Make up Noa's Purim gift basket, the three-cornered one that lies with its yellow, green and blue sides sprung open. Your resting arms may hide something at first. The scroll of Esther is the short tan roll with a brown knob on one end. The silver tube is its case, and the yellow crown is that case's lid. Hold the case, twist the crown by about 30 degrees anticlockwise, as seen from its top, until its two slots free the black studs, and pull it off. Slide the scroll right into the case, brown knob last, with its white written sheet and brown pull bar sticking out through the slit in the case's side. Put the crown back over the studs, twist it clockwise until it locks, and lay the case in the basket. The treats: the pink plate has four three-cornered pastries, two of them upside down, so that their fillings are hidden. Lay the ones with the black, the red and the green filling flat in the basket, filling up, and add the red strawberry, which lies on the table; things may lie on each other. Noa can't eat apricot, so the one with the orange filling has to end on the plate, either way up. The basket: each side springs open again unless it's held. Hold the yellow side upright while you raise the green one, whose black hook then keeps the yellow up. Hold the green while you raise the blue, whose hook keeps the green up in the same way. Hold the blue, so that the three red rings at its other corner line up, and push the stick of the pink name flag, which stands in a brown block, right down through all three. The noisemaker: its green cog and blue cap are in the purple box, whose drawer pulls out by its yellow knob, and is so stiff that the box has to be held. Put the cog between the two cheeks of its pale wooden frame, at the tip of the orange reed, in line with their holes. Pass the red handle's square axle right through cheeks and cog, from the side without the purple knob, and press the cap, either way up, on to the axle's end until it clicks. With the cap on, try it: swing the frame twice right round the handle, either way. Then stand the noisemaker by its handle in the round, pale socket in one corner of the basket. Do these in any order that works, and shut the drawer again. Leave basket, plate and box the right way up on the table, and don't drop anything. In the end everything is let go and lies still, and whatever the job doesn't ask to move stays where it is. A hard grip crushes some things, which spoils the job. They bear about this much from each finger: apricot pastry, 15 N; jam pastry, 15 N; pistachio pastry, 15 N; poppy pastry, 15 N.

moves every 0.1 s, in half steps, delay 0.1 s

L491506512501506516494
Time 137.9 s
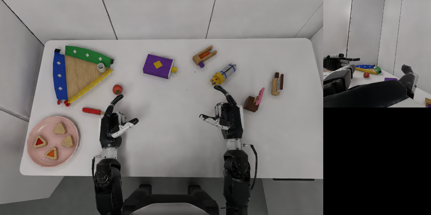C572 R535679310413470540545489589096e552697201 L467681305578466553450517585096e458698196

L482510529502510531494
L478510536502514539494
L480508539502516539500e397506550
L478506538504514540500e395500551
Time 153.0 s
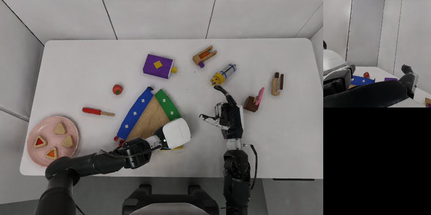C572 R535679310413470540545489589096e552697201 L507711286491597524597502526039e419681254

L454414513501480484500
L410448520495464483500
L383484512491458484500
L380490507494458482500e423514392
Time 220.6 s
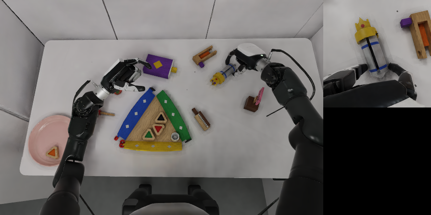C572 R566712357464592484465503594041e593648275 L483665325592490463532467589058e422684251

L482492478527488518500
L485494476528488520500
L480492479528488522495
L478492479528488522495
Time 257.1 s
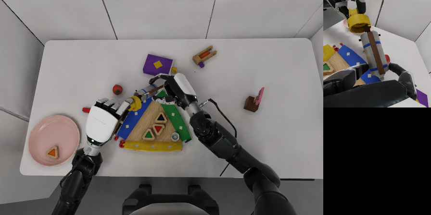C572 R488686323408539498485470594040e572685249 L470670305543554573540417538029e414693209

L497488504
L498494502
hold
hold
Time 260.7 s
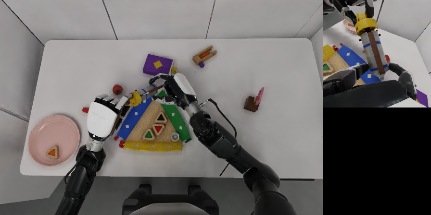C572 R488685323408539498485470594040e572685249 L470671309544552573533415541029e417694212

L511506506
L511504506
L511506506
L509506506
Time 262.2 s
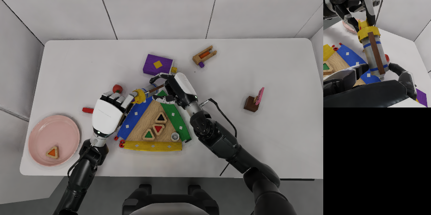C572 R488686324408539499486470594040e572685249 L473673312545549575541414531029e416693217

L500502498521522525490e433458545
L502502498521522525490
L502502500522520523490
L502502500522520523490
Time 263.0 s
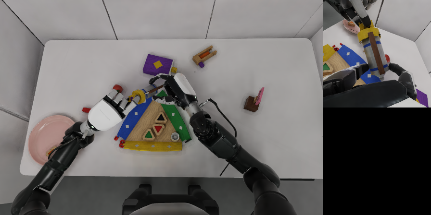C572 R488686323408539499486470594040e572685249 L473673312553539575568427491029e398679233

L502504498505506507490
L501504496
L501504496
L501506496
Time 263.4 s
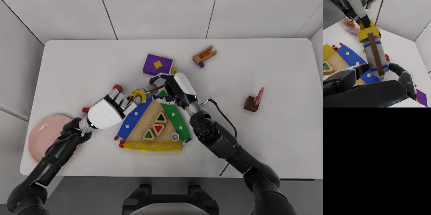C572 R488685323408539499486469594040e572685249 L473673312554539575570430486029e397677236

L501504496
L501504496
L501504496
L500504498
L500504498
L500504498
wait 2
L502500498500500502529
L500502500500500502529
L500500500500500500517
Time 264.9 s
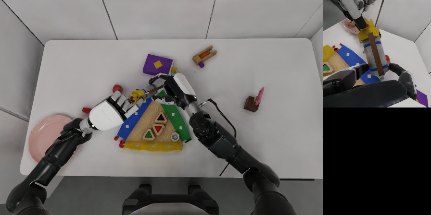C572 R487685323408539498486470594040e572685249 L474674311555540574571432484045e397677236

L497498504
hold
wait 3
L482486478500498500500
L466472456500496498500
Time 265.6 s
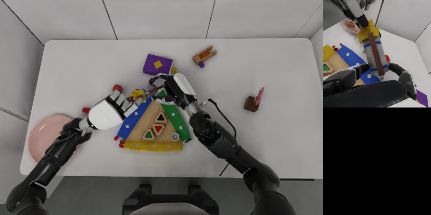C572 R487685323408539498486470594040e572685249 L473673311554539574571431485046e396676235

R501504496501490486490 L467476454
R502508492502484472490 L476488466e462472476
R504510493503482466490 L489498483e475474495
R500508492503482468490 L498504491
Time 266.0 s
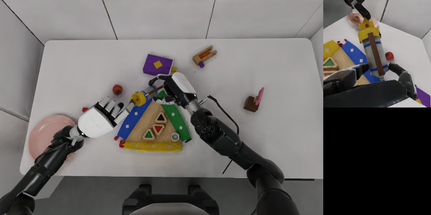C572 R488687322413549492476472593040e573683252 L467669305553538576570430487046e390673229

R497508493501482467490 L503502495
R493502492495486474490e429526489 L504498499
R494506491495484474490e463500513 L502498498
R499512494498482469490
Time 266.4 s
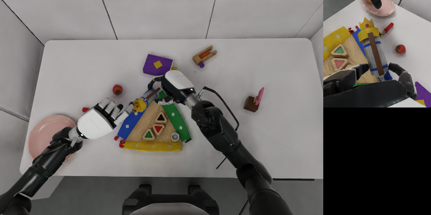C572 R488690320430569482457479588040e566685252 L467669304553539576571430486046e389672229

R499512496501482467490 Le492490507
R499512496501480467490 Le492488509
R497512493501480467490
R501512496503482468490e479480530
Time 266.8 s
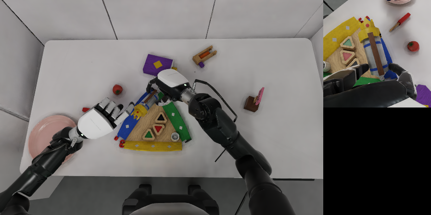C572 R488693319450582474442490581040e565681259 L467669304553539575571431487046e388671230

R499510496502484470490e471488522
R493508494499484475490
R489510494500486482490
R492518498501490484490e472500504
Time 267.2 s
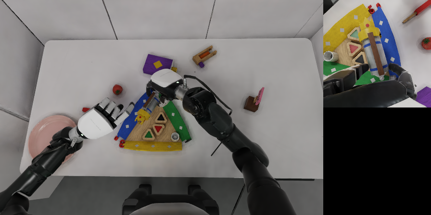C572 R489695318470591470432502574040e562677264 L468669304553539575571431486046e388670230

R495530495499494487490e470514489
R490534490495496495490
R496534491496496497490
R501530496499498496490
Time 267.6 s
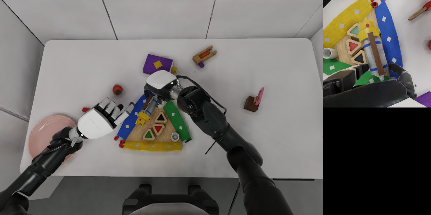C572 R488699317479593469429507570040e558678264 L468669304553539575571431486046e388670230

R498520498e488510489
R498510498e488508491
R495504495
R499504496
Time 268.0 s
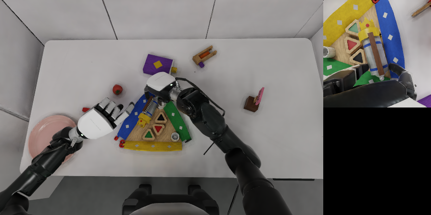C572 R488702317481593470429508570040e557679263 L468669304553539575571431486046e388670230

R498502498
R498502498
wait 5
R500512500
R502522500
R502526500500500498490
R500520498
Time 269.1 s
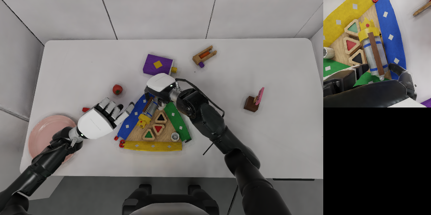C572 R488705317481593469429509570040e557680262 L468669304553539575571431486046e388670230

R498516500e486510487
R496514499e482512486
R495514497
R498516500
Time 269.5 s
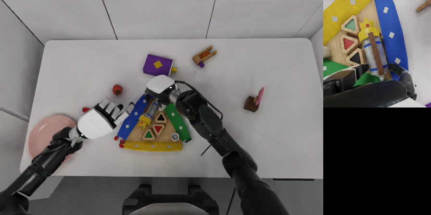C572 R488708317482593469429509569040e555681260 L468669304553539575571431486046e388670230

R500512502502498500490
R500504502502498500521
R500502500502500500521
R500502500500500500514
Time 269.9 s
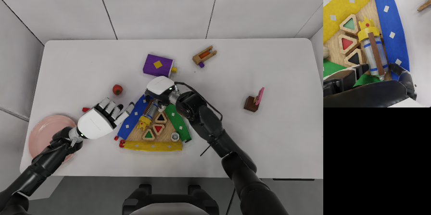C572 R488709317481593469428508569043e555682259 L468669304553539575571431486046e388670230

R502502500500500500505
hold
hold
hold
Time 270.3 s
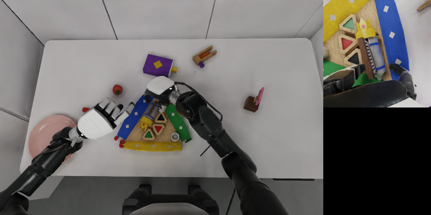C572 R488709317481593470428508569048e555682259 L468669304553539575571431486046e388670230

hold
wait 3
R500462502 L496512509485494501505
R501424504500502500500 L490522520471486500505
R500422508 L486528526465482499506
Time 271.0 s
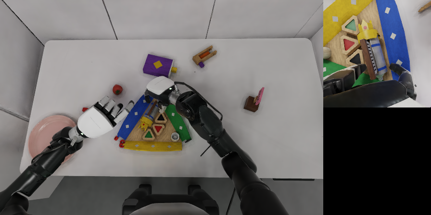C572 R488707316482593468428510569048e555681260 L467670306551543575571429493047e388670230

R498442510 L484526525467482499505
R502476502 L485526523467480499505
R502492500 L485524523467480499505
L486522526467482499506
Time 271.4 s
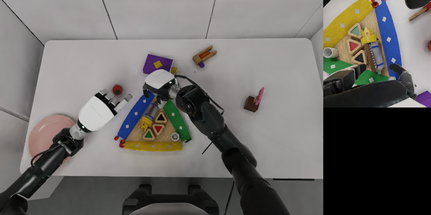C572 R488697317481594471428507569048e555679263 L464676311542561568569431520050e387670229

L488518528468482497505
L488518528468482497506
Re493504494 L488516528470482498505
Re491504494 L488516528469482500506
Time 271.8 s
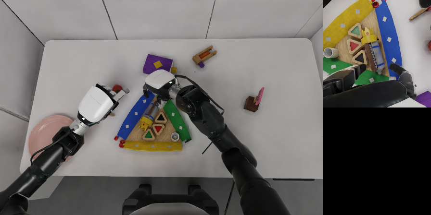C572 R488697317481593470429508570048e555679263 L461681316534576555564438546053e388670230

L490516529470482498505
R498502498 L487516532470482498506
L487518532468480497505
L487516534467480499505
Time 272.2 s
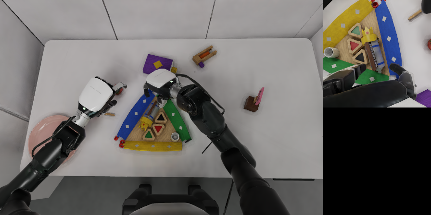C572 R488697318480593470429508570049e554679263 L457687321528588539556452567056e389670234

L489516534468482497505
L489514534470482498506e536520534
L487514534470480498505e544524534
L493514533470480496506
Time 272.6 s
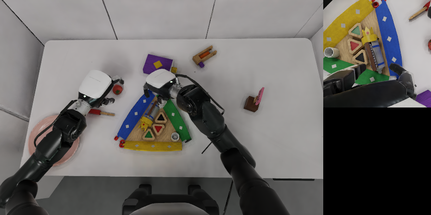C572 R488697318481593470429508570049e554679263 L454692326524595520546471584059e393671241

L493516531470482496505
L494514529472484498505e543512540
L492512527474486499505e547516537
L499514524480488496505
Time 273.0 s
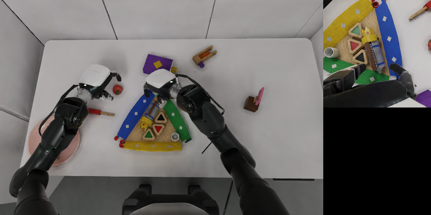C572 R488697318481593470429508570049e554679263 L451696331522597502535490593062e400673247

L499520522486490497500
L501526516490494498500
L500532508492496498500e538528502
L501530504494496499500e542532497
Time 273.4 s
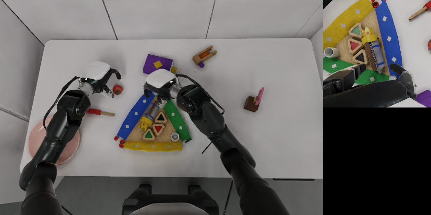C572 R488697318481593470429508570049e554679263 L450700335523597495530498596064e405674251

L508528502493498496500
L507522497494500499500
L502510498e513510499
L502502498
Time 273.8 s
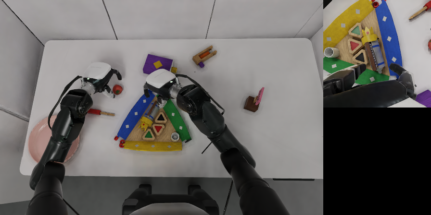C572 R488697318481593470429508570049e554679263 L450703335524597493528500596064e409677251

L505504497
L503506496
L501504496
hold
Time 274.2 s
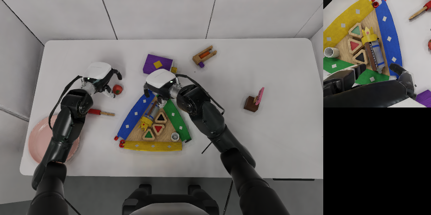C572 R488697318481593470429508570049e554679263 L451703335524597493528500596064e410678251

hold
hold
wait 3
L500512500
L498522500
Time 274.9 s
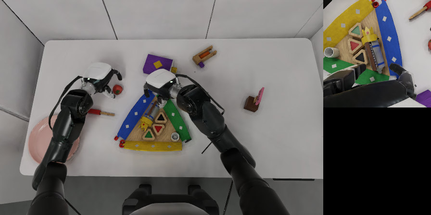C572 R488697318481593470429508570049e554679263 L451704335524597492528501596064e411678251

L498528498
L498522498e522518490
L500516500e526518493
L506514499
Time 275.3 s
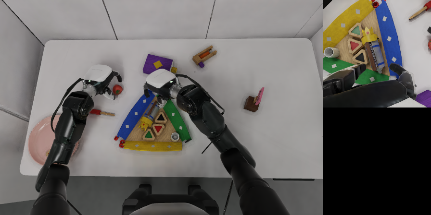C572 R488697318481593470429508570049e554679263 L450708335523597493529500596064e412680250

L504516501
L502518500
L502514502
L502508500500500500495
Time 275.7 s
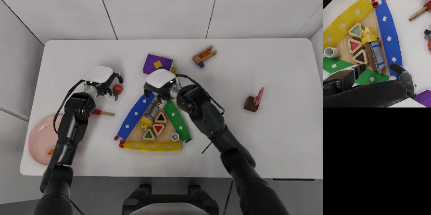C572 R488697318481593470429508570049e554679263 L451711335524597492528501596064e415682249

L500502500500500500495e509506498
L500500500502500500492e509506498
L502500500500500498495
L502500500500500498492
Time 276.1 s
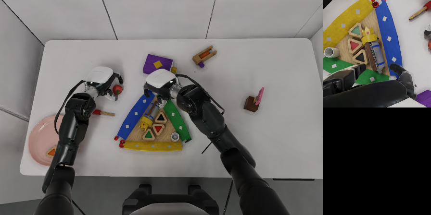C572 R488697318481593470429508570049e554679263 L451711335524597492528501596061e416683248

L502498500500500500492
L500498502500500500492
L500498502500500500492
L500500500500500500492
